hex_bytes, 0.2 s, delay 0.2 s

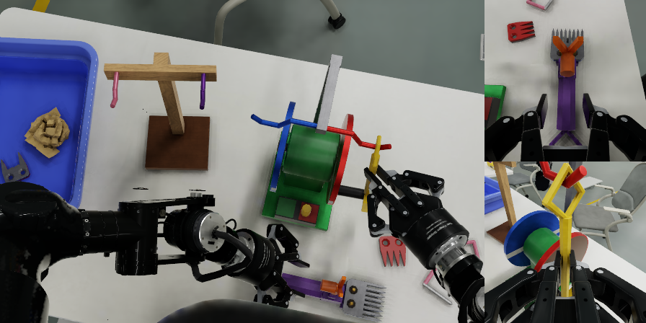R 202 820 293, -47 35 81, 84 -9 53, 12. L 97 972 158, 64 76 -13, -20 0 -98, 48. Camera 1034, 0 93 36, 100 0 0

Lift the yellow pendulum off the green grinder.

8328317B0800800800FFF80080080080080080072E
